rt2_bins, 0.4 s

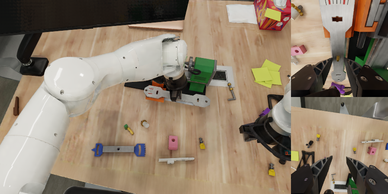R 304 -322 192, -1 -1 -100, -9 100 -1, 39. L 483 -104 87, -2 -27 -96, 100 -9 0, 31. Camera 81 -15 802, 47 6 -88, 13 -99 0

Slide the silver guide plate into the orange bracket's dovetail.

0 128 128 128 128 128 128 128 129 137 128 128 128 128 255
